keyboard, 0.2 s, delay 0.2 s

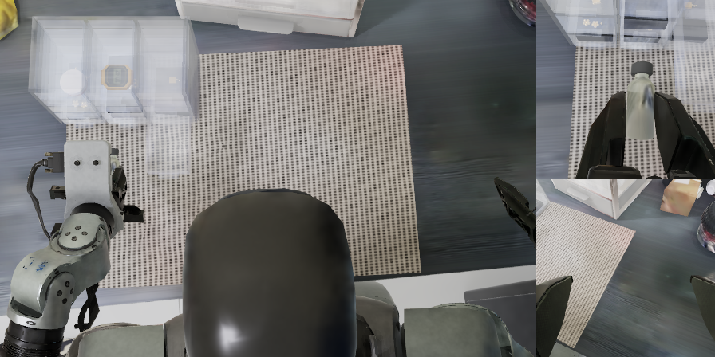R 277 801 160, -39 58 72, 89 4 45, 82. L -194 961 185, 2 74 67, 100 -1 -1, 18. Camera 1043, 0 98 18, 100 0 0

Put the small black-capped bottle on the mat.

L> a2 f13 s2 k2 x13
